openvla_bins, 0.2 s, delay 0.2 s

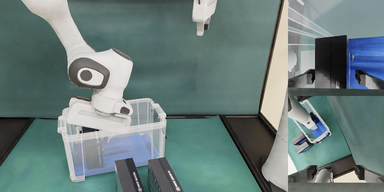R 188 -213 821, 1 90 43, 37 -40 84, 78. L -164 130 836, -36 89 30, 90 23 38, 78. Camera 563, 0 -91 -42

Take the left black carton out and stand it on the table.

128 128 128 128 128 128 255 130 127 128 129 130 124 255
